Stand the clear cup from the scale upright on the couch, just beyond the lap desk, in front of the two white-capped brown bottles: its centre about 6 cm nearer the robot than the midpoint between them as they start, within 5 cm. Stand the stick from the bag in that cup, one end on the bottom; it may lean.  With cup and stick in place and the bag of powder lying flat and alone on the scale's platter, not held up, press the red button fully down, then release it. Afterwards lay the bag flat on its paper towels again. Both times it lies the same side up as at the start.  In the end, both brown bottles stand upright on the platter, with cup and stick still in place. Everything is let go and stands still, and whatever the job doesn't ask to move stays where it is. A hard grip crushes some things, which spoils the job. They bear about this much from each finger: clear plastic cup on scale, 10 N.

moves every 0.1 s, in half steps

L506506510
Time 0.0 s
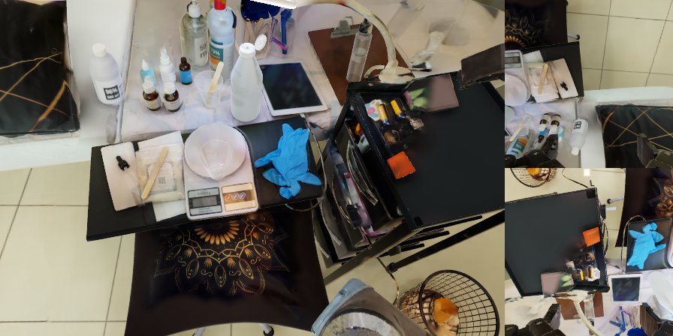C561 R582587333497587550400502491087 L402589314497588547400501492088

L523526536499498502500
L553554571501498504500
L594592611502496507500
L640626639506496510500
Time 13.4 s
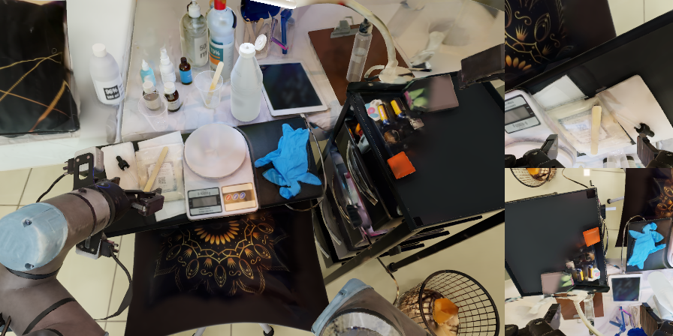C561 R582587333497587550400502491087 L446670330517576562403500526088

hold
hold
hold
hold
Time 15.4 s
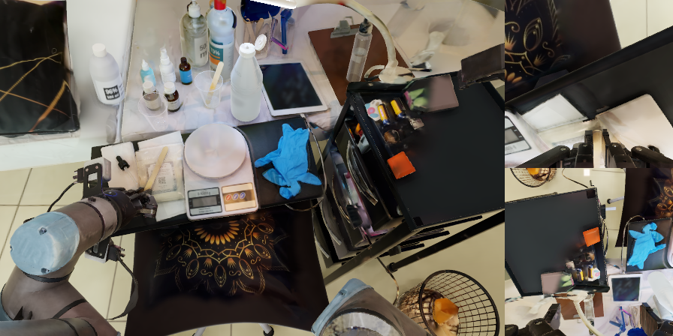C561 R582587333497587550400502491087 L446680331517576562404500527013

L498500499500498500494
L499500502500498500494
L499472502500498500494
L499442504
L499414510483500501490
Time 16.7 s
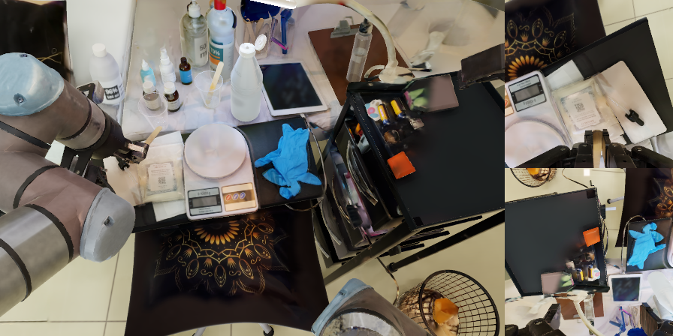C561 R582587333497587550400502491087 L444654339513596524403508522013

L487422569433496502490
L486426573433496502490
L487428575433498502490
L487430575433498502490
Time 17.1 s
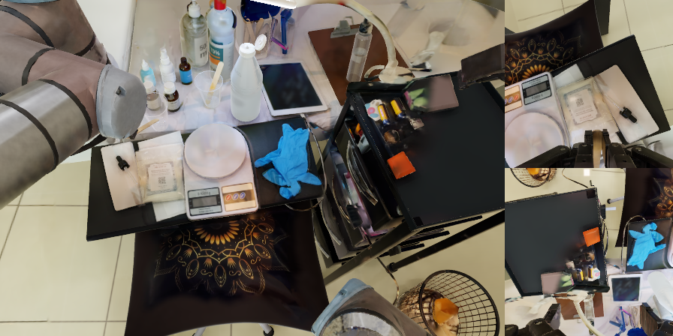C561 R582587333497587550400502491087 L443645348512599496402512518013

L487430575433498502490
L487430575435496503490
L487430577435496503490
L487430577435496503490
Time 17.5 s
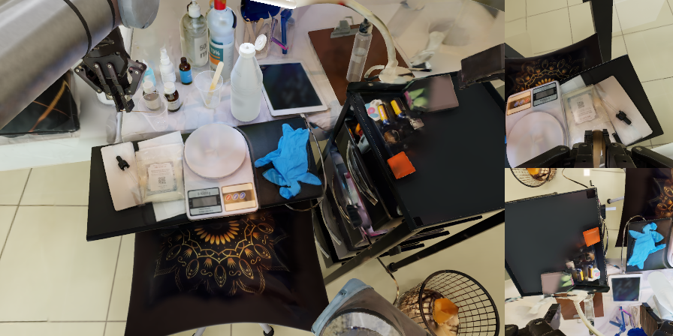C561 R582587333497587550400502491087 L441637357511595469402515513013

L487430577435496503490
L489438568441498502490
L490446557449498502490
L493462540465498500490
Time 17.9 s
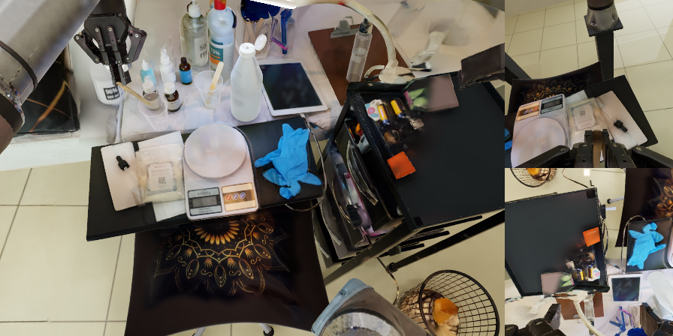C561 R582587333497587550400502491087 L440630366510584447402517508013

L495476524477498500490
L497486512488500499490
L498494506494500500490
L499496504
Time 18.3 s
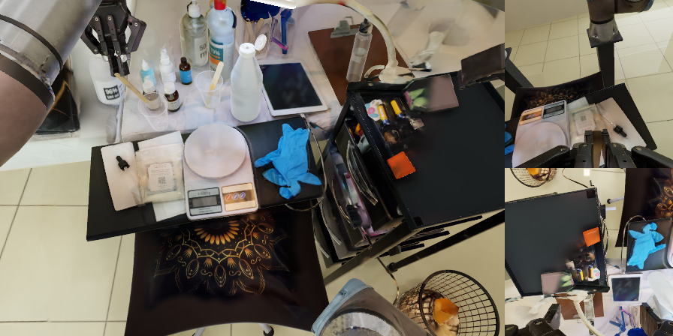C561 R582587333497587550400502491087 L439628368510580441402517506013

hold
hold
hold
hold
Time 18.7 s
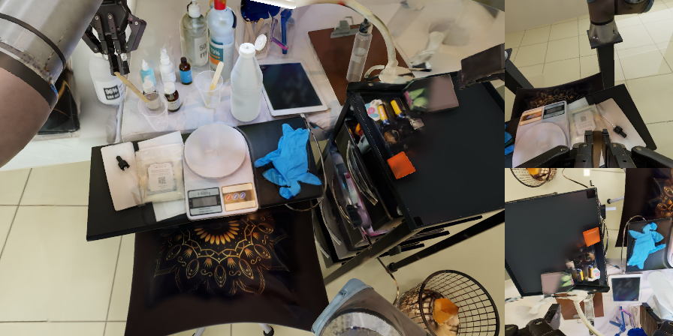C561 R582587333497587550400502491087 L439627368510580440402517506013

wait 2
L500510506
L500518515
L498526520
L497532526
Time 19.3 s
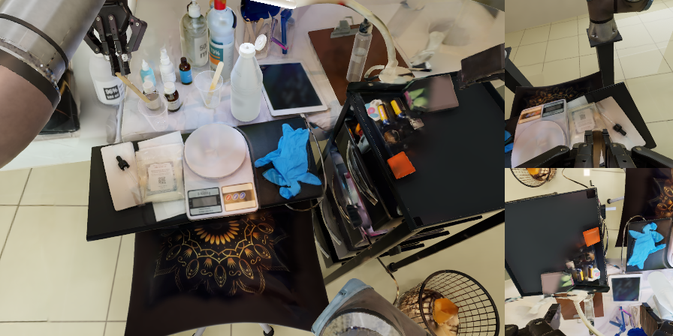C561 R582587333497587550400502491087 L439629370510580441402517506013

L498534529
L498536529
L499538527
L500540523
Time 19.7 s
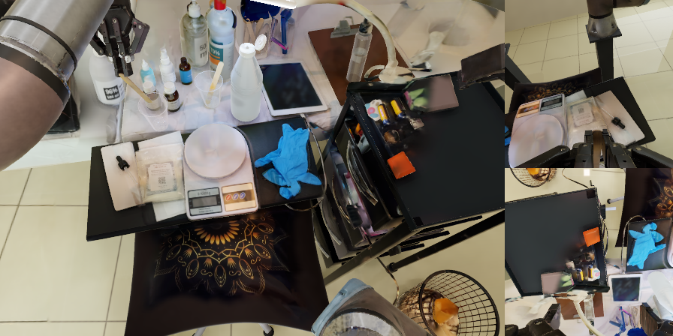C561 R582587333497587550400502491087 L439633373510580441402517506013

L499542518
L500542515
L501544513
L502548509
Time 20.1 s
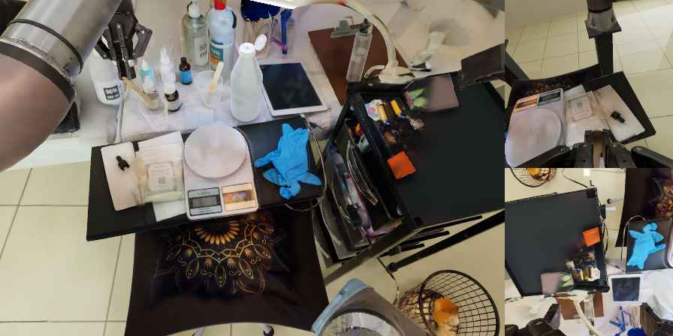C561 R582587333497587550400502491087 L439638375510580441402517506013

L502548507
L500548506
L500548506
L500548506
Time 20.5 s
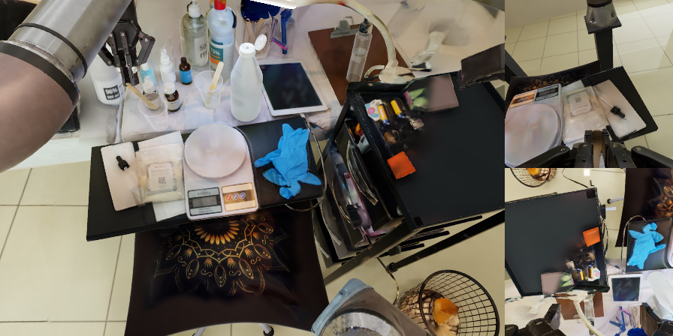C561 R582587333497587550400502491087 L439644376510580441402517506013

L500548506
L502548507
L502548507
L502548507
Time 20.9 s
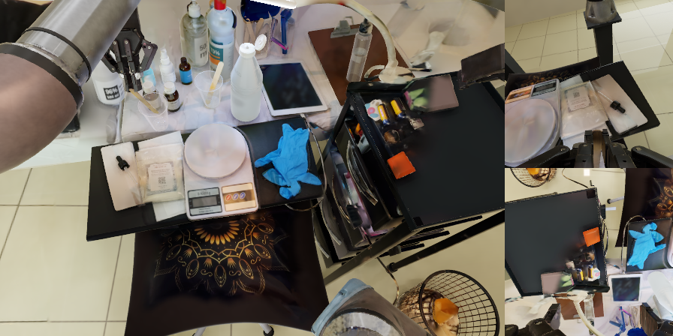C561 R582587333497587550400502491087 L439649377510580441402517506013

L503548505
L501548504
L501544502
L501542502
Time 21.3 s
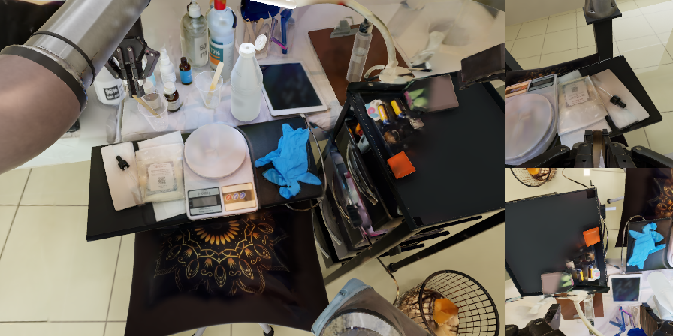C561 R582587333497587550400502491087 L439654378510580441402517506013

L502538501
L500536500
L500526500
L501518498
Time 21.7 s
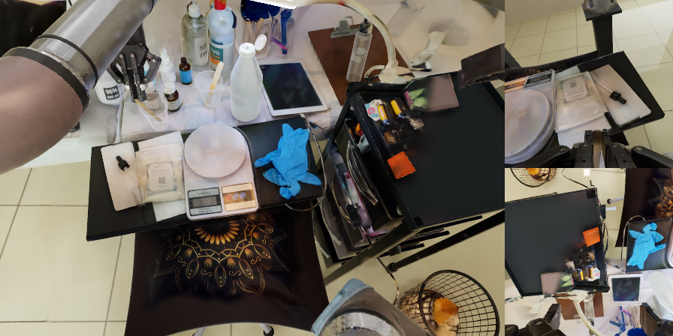C561 R582587333497587550400502491087 L439658378510580441402517506013

L501512498500500500528
L501508498500500500528
L501506498500500500528
L500502500500500500528
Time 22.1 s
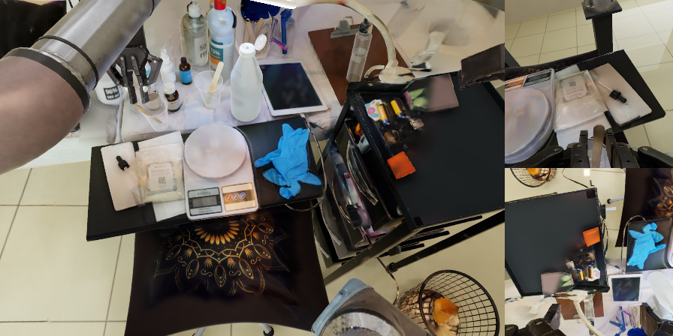C561 R582587333497587550400502491087 L439660378510580441402517506030

L502476492500500500517
L504448485
L506438479512496501500
L511436476526492505500
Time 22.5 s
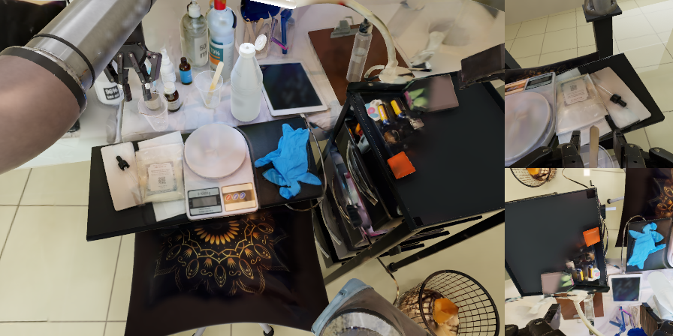C561 R582587333497587550400502491087 L440656377510581442402517506041

L515446475540488507500
L515458475549484510500
L517464476555482511500
L518468474557482512500
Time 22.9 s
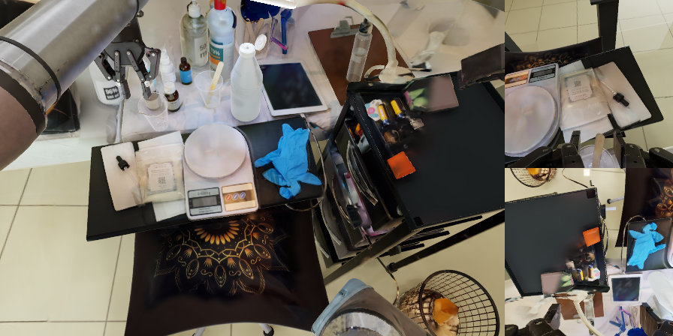C561 R582587333497587550400502491087 L441650374510590458401512503041

L520470474559480512500
L520470474559480512500
L520470474561480513500
L517470476561480513500
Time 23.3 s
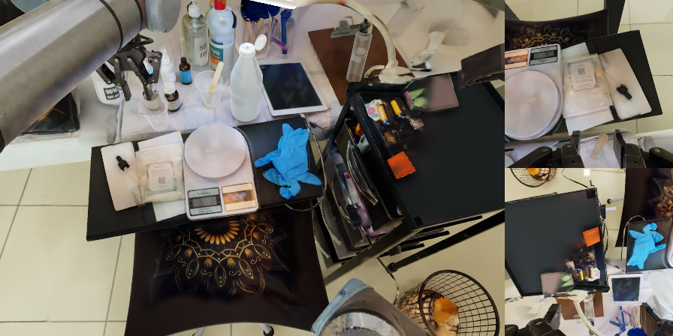C561 R582587333497587550400502491087 L444647371507598482400506497041

L517470476561482513500
L517470476559482512500
L517470476559482512500
L517470476559480512500
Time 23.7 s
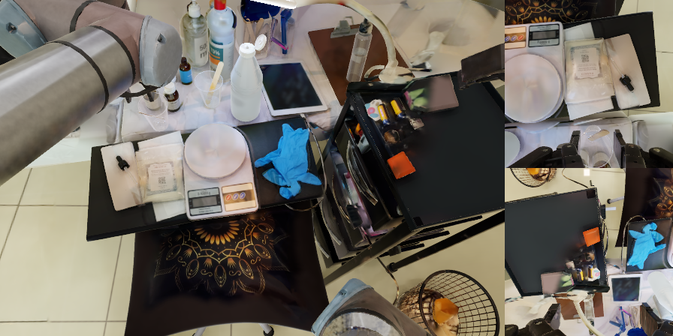C561 R582587333497587550400502491087 L446644368501600507400502491041

L517468476559480512500
L519468476559480512500
L517472478553484511500
L514474481545486509500
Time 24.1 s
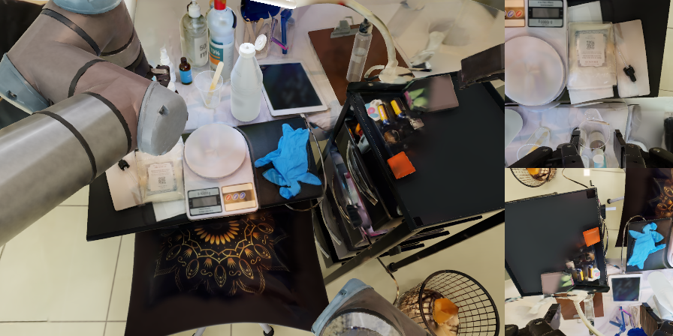C561 R582587333497587550400502491087 L448640365495595531401500483041

L510482486532490505500
L507488491520494503500
L504492495512496501500
L502494499506498502500
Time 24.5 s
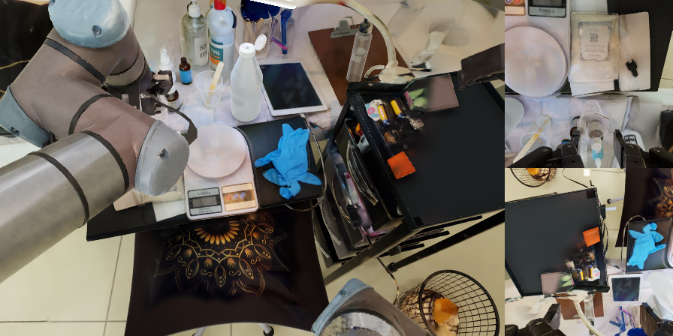C561 R582587333497587550400502491087 L448639364492591540402500480041

L502496499
hold
hold
hold
